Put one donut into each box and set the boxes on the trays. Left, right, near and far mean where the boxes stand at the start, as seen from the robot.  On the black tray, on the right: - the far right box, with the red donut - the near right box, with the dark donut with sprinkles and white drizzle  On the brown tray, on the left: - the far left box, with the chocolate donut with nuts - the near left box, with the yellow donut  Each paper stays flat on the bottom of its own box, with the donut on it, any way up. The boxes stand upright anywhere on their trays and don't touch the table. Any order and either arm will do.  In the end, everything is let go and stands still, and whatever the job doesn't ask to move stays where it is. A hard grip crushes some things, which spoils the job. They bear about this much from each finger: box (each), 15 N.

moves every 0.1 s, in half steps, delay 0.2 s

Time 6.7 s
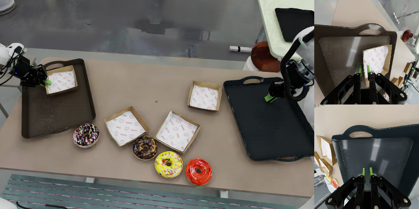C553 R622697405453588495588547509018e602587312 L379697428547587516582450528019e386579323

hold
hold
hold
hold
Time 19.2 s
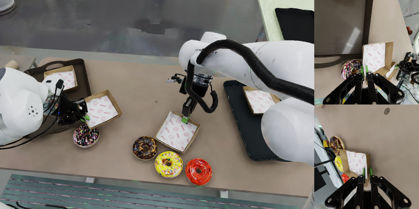C553 R530698378473585454543553573017e575584307 L430684375541589521579454540007e378571261

R498504500 L385502537500516500500
R500498504 L389502537498514500500
R505492506 L395504534498512500500
R509482507 L426528523498508500500
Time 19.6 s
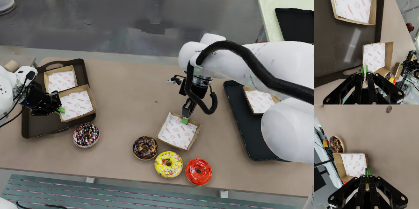C553 R530699377473585454543553573007e575584306 L408684382543588518582453532007e377570266

R513472507 L455550512
R509460505508500495500 L486556503
R504452504515500491500 L498546504
R500454498515500491500 L504532500
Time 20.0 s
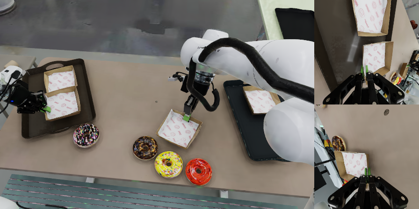C553 R531694379474585455544552573007e576583305 L394691386544589515584454529007e377569277

R500464496511500493500 L500524500
R504480502508502495500 L500508500500500500512
R500486502 L500500500500500500512
R500494500 L500498500500500500510
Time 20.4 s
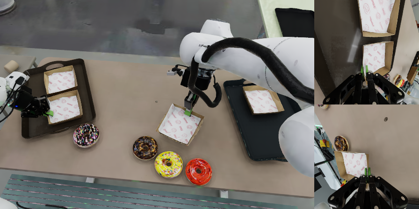C553 R532685379478591463546542578007e578578298 L394697386544589515584454529008e378569283

hold
hold
hold
hold
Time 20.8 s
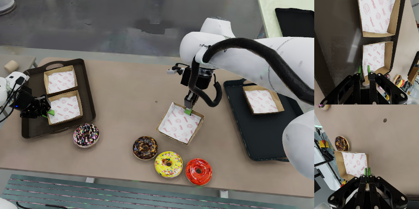C553 R532684379479591465547541578007e579578296 L394697387544589515584453529019e378569283

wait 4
R516500498 L496486496
R534500495500504500500 L489470495
R573498487500514500500 L489442489
R597498481502522500500 L490428483
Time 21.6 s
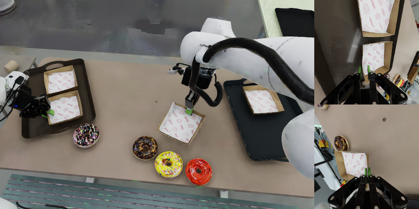C553 R534684379479591465548541578007e579577295 L393695386544589515584454529019e378569281

R616498477502528500500 L531448471500502502537
R616502477502532500500 L568476459498504502537
R618502479502536500500 L606500450498504504535
R616502479502540502500 L612498449500504504526
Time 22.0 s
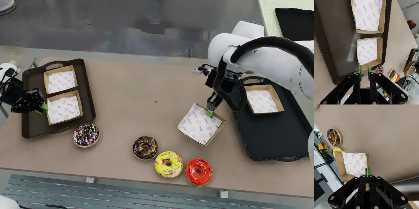C553 R555684376473591469561541568007e586574288 L396684381544589514584454528026e376570267

R616500477500540502500 L617498446500506504518
R615500479500542500500 L617502446500506504509
R615500479502540500500 L618500448501506506500
R616500479502538500500 L619500446501508506500
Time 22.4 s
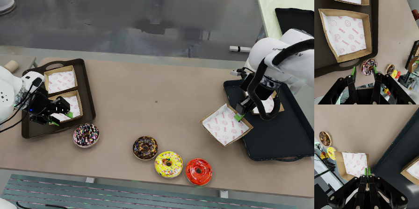C553 R584684371464591479580541543007e595571278 L423683368542590511587457523056e376573256

R618500477500536500500 L619498446500508504500
R619500481500534500500 L618500448498508504500
R609504481500528500500 L618500448499508506500
R605504482502524500500 L622500450499508506500
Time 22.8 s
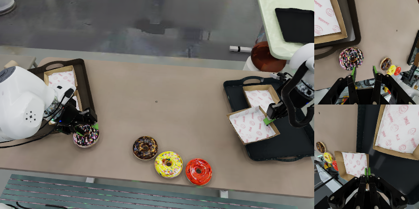C553 R607684367460591489588541522007e599570273 L445683357539592508590460518056e375574255

R573528489500514498500 L622500448500506504500
R546552494 L618502448498506504500
R514562501 L620500448498506502500
R504550504 L622498450498506502500
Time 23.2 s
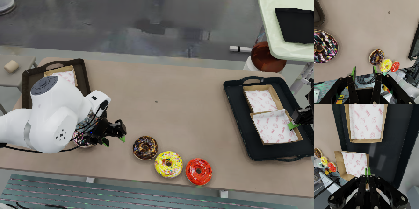C553 R626687364460591495591541509007e601570274 L470683346535594505593465512056e380572260

R498530502 L606504456500504504500
R498522500 L591510461500504504500
R498512500502502502512 L560518480
R498504502502502502512 L539522492
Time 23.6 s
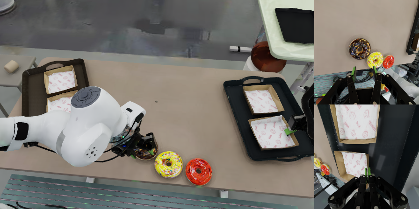C553 R628697364460591495591540509007e602572281 L495683334533594503594467508056e389569269

R498500500502500500509 L514514501
L508504499
L502498500
hold
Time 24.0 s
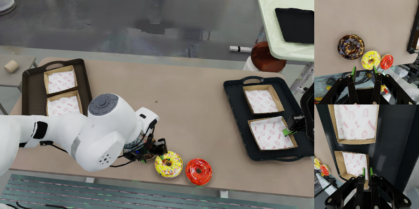C553 R628697364459591496591541509019e602572281 L500686333533595503594467508056e394569274

hold
hold
hold
hold
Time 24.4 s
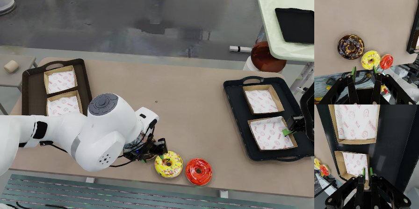C553 R627697364460591496591541509019e602572281 L500686333533594503594467508056e394569274

R502494500 L510518495
R504486502 L519534492
R508472501 L524548498
R512464501 L521550506
R510456499 L515538505
R506452497 L510526501
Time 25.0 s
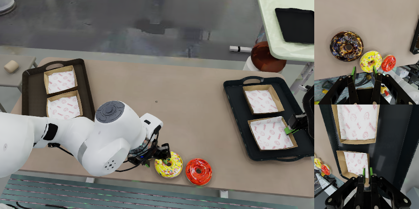C553 R629694364460592496591540509019e602571279 L503693332532595503594467508056e399569280

R489460491 L504508502500500500460
R477470486500496500500 L502502502500500500460
R454488480500492500535 L502502500500500500460
R440496480500492498535 L502504498500500500460
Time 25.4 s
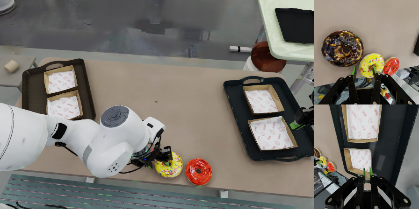C553 R628684363460591496591540510019e601570272 L505698332533594503594467508045e402570285

R431500474500490498532 L500488500500500500465
R429500473502490498522 L500470500500500500466
R427500473500488498512 L490438505500502500466
R427502473500486498500 L483420508500504500467
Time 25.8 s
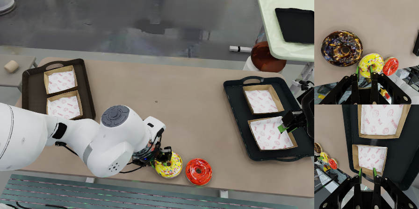C553 R615683358461592493590540516045e600569264 L505696332533594503594467508034e401570284

R427500475500486498500 L450440527498506500490
R429500475502486498500 L424472542498510500490
R429500473502486496500 L397500562498512500490
R427500473502486496500 L394500562500514498490
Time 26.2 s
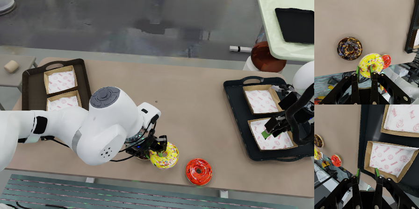C553 R600683353463592489589538526053e599570255 L498683336532595502595468505034e393569273

R427500475502486498500 L390498563500518498490
R427500475502486500500 L390500565500518498490
R425500475500486500500 L392500565500518500490
R425500473500486498500 L390500565500520500490
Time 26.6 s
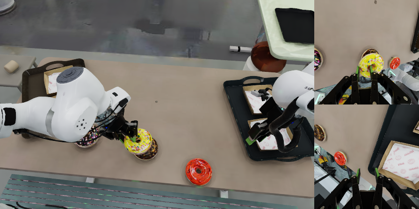C553 R585683347467593486586536536053e599570248 L475683351533595498594467495034e387569270

R425498475502486498500 L390498565498520500490
R425498473502488500500 L390498567498520500490
R425500473500490500500 L392500569500520500490
R425500475500490500500 L392502569500520500490
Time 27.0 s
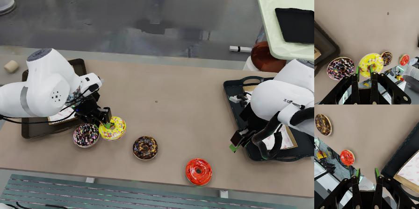C553 R569683341471594483582534546053e599571244 L451683365532594494593467481034e384569272

R434502480500492500500 L392502567500518500490
R444502479500494500500 L392500567498518500490
R458508484500494500500 L392500569498516500490
R463510488 L392500569498516500490
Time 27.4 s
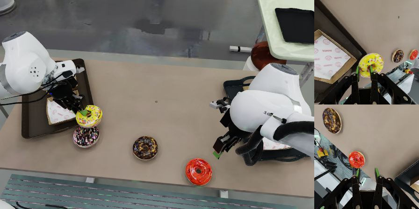C553 R555683336473595482579533552053e599572243 L427683379531595490589467469033e384568280

R475514492 L407502561500512500490
R483514496 L419504552500510500490
R492508499 L449512533500506500490
R494502499 L468518519
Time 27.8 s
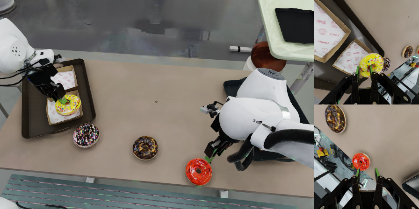C553 R549686334474595481578532554053e599571243 L406683393530595487586467460033e384569292

R496500500 L491514507
R496500500 L498504504
R496500500
R496500500
